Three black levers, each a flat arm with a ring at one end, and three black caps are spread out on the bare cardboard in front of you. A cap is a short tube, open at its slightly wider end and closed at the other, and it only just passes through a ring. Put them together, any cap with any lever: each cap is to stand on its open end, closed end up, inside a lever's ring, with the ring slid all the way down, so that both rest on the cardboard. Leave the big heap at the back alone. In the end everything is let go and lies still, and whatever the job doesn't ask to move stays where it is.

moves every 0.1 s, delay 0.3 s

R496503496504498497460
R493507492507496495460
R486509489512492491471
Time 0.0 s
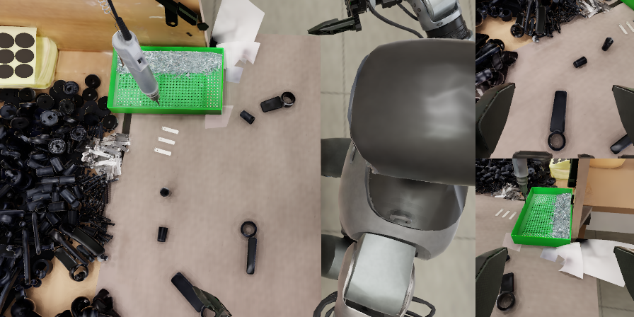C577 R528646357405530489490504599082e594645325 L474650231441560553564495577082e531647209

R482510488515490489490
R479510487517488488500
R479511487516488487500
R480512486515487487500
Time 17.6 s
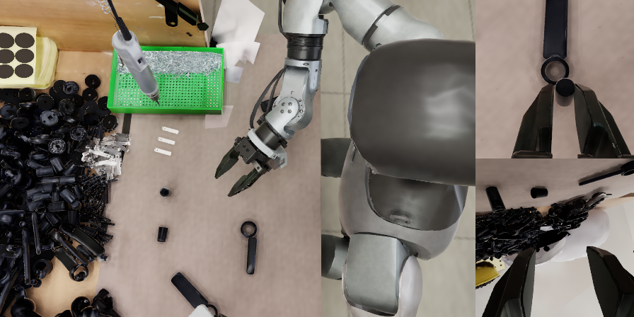C577 R491666280435546439554471421038e527621347 L488679223472590532570497572015e542631200

L499500498
hold
hold
hold
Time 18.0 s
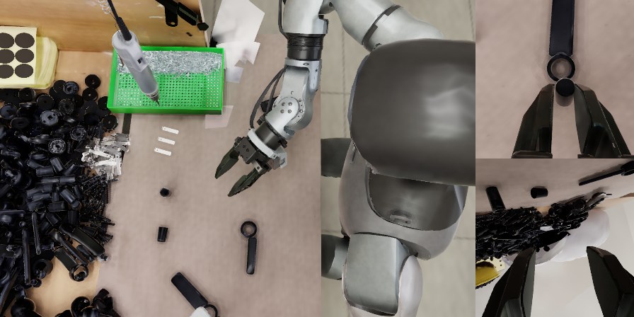C577 R491666280435546439554471421038e527621347 L487679221470591529569499572015e542631200

L498501501
L497503502499501500490
L497504503
L498506503498501500490
L498506503
L499505502
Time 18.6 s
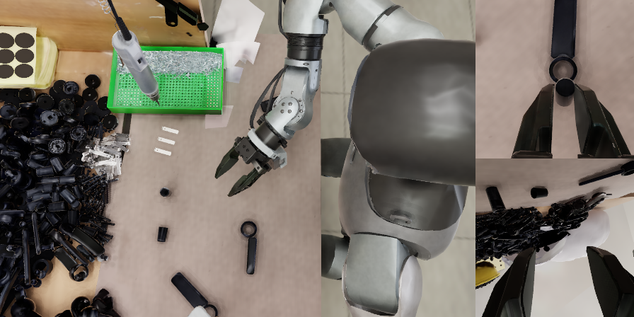C577 R491666280435546439554471421038e527621347 L486679222470591529570500572015e541631200

L499504503
L498504503
L497505504
L498505503
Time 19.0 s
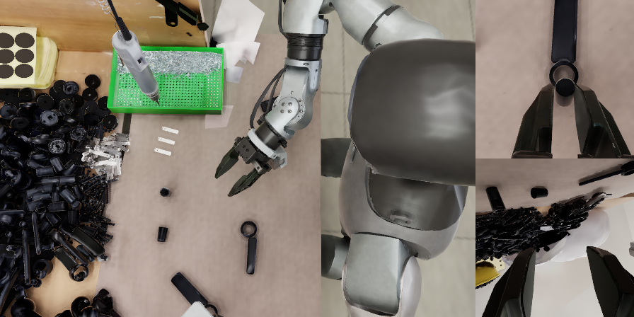C577 R491666280435546439554471421038e527621347 L485681222470591528570501572015e540632200

L499505503
L499505504
L498505504
L498505505
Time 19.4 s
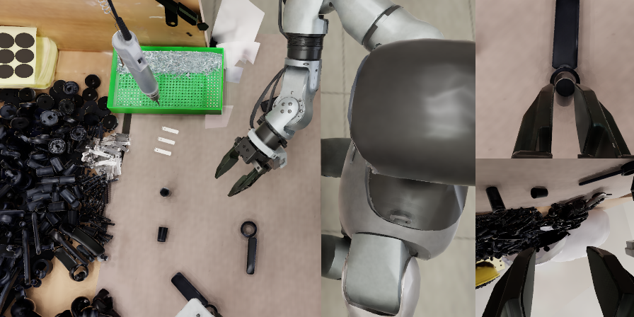C577 R491666280435546439554471421038e527621347 L484682223469591527570502572015e538633200

L498505504
L499504504
L499504504
L499504504
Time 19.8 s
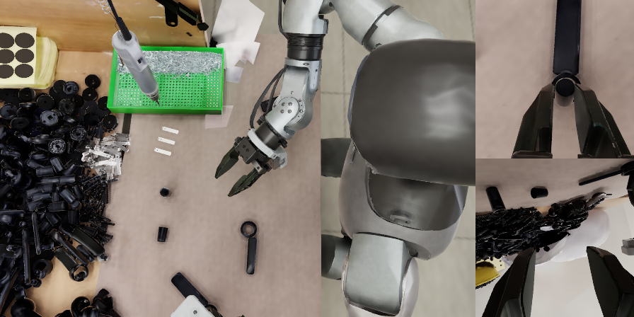C577 R491666280435546439554471421038e527621347 L482683224469591527570502572015e537634201

L499504503
L500504503501501500490
L499504503502501501490
L500503503506501505490
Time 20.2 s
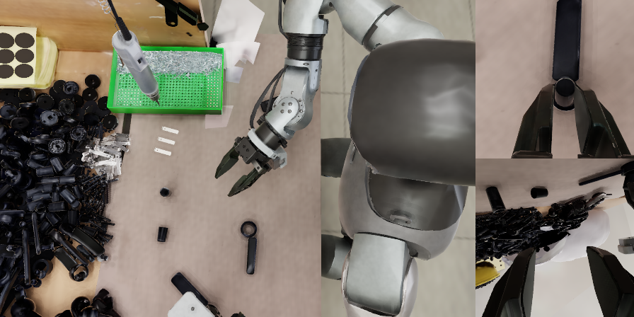C577 R491666280435546439554471421038e527621347 L482684225470591527570502572015e536634201

L501504501509500509490
L500502499512500513490
L499501499512501514490
L499500500508501510490
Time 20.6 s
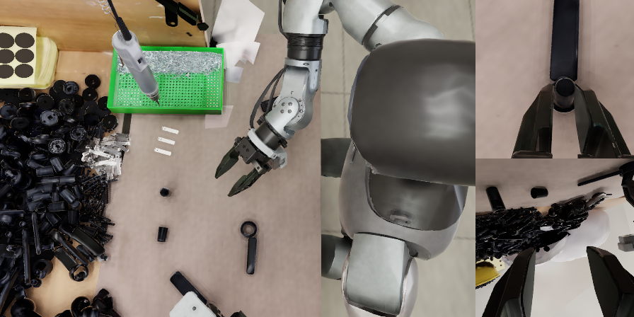C577 R491666280435546439554471421038e527621347 L482685226465588532570501572015e539636202

L498499500508501510490
L500500500509501511490
L501501499508501508490
L501501499507501508490
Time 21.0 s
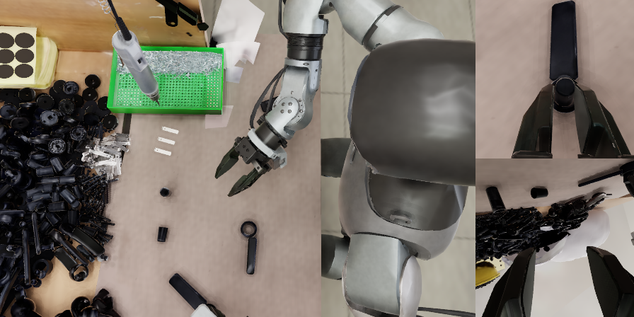C577 R491666280435546439554471421038e527621347 L482686225454579542569502572015e548638203

L502503500508501508490
L502502501506500506490
L502502501502501502490
L503502502
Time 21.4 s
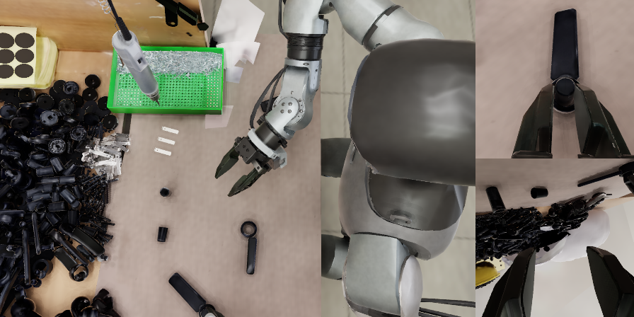C577 R491666280435546439554471421038e527621347 L482686224446568549569503573015e551641205

L503502502
L503502502
L503502502
L502502502
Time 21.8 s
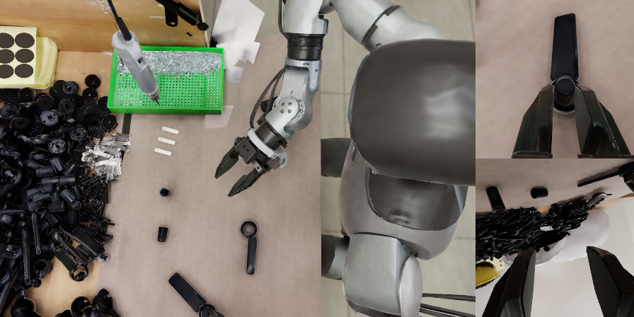C577 R491666280435546439554471421038e527621347 L482686224445566550569503572015e553642206

L502502501
L502502501
L501501500501500499525
L500499500501500499525
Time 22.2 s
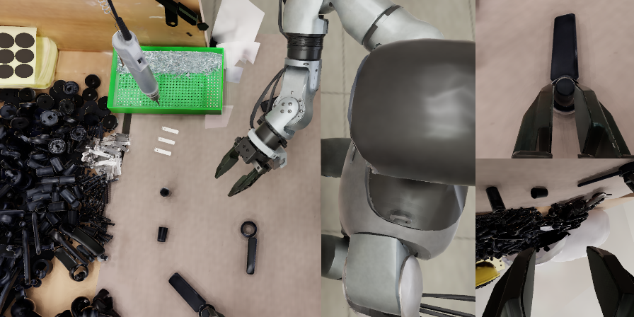C577 R491666280435546439554471421038e527621347 L482687224444566550569504572015e553642206

L499498499500500500519
L498495499
L500486497
L503476495
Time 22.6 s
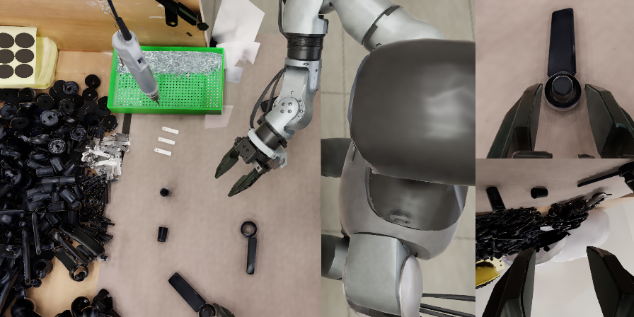C577 R491666280435546439554471421038e527621347 L483688224446567550569502572038e553641206

L495474509496504500500
L485477524491508499500
L479485535488511498500
L481492537488510496500
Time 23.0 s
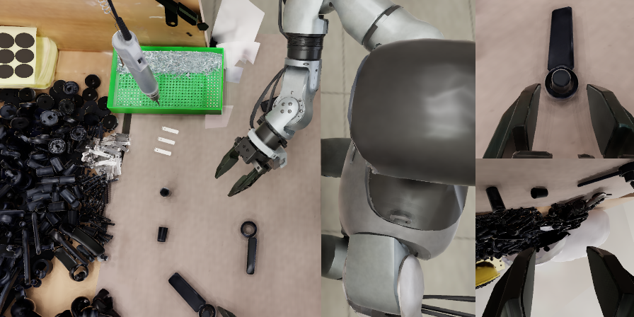C577 R491666280435546439554471421038e527621347 L485683224448569550570502571038e552639205

L486497530490507496500
L488500528490507495500
L487501529489508495500
L487501528488509495500
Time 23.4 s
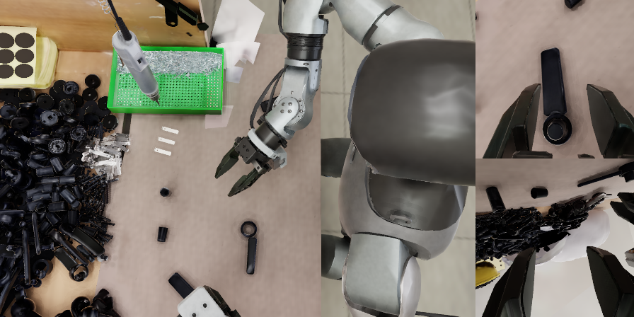C577 R491666280435546439554471421038e527621347 L477678236456577546579510560038e539637202

L490504523488508494500
L492506519487507494500
L492506516486507494500
L492506515485508494500
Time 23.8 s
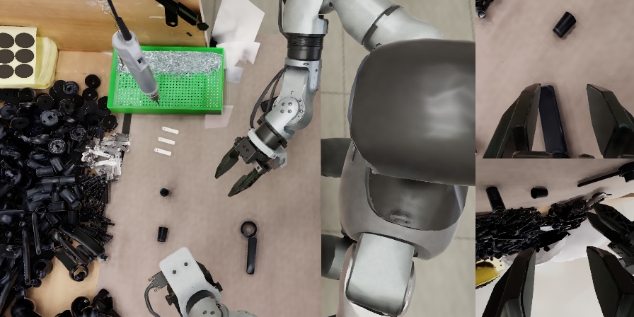C577 R491666280435546439554471421038e527621347 L471677247464584540586513550038e523635205

L491505513485508494500
L490505511483508494500
L491505510482509494500
L491505508481510494500
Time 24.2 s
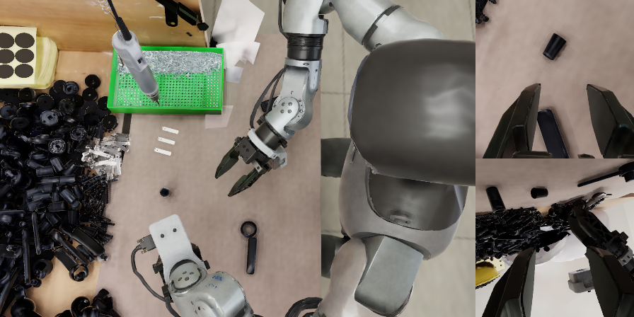C577 R491666280435546439554471421038e527621347 L468678255473591530592515538038e509633213

L490504506481510495500
L490504504481509495500
L490503503481509495500
L490501503481509496500
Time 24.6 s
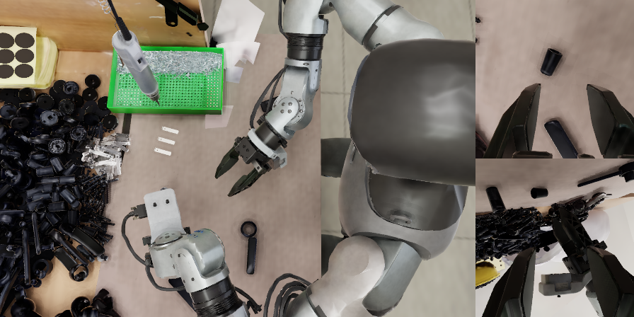C577 R491666280435546439554471421038e527621347 L465680260484598513597513522038e498629223

L489499502482509497500
L490498500488506499500
L489496501490506499500
L490495504489507498500
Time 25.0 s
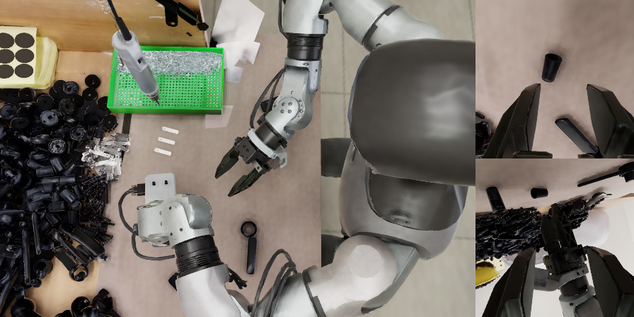C577 R491666280435546439554471421038e527621347 L465682261492600495599509509038e492625233

L488493506490507499500
L488494502488506499500
L488494503487507498500
L488493504490506500500
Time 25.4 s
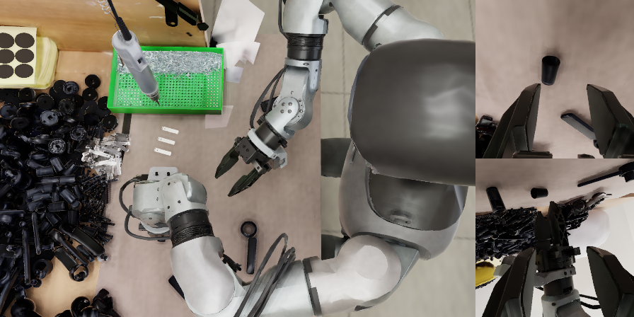C577 R491666280435546439554471421038e527621347 L464683262497598479600502498038e490623243

L488492500495503502500
L489491501499501503500
L490490504500501504500
L490490504500501504500
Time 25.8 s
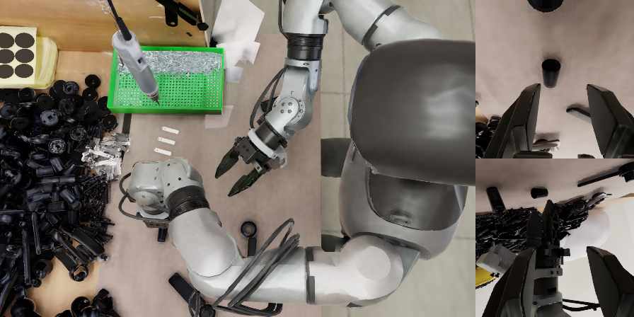C577 R491666280435546439554471421038e527621347 L463684262501594467600496492038e490623250

L491490505501501504500
L493493503501501503500
L496496502
L498498502
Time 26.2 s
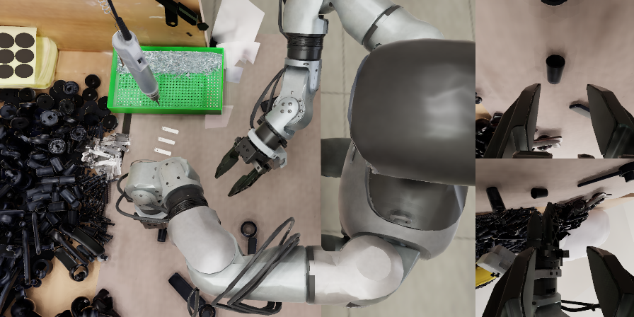C577 R491666280435546439554471421038e527621347 L462683262499594467600498491038e490622250

hold
hold
hold
hold
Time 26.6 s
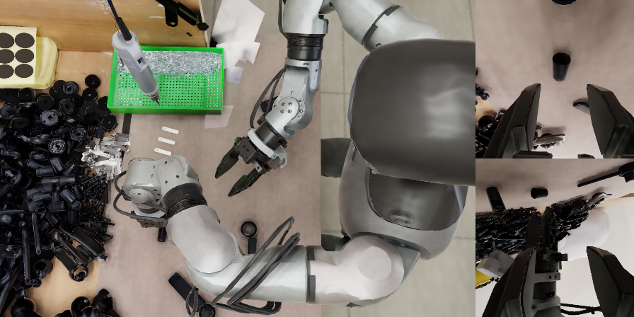C577 R491666280435546439554471421038e527621347 L461682263498595467600499491038e490622251

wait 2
L499507498
L498514496
L497517495500499500500
L498513497
L499510498
L500510498
L500510498
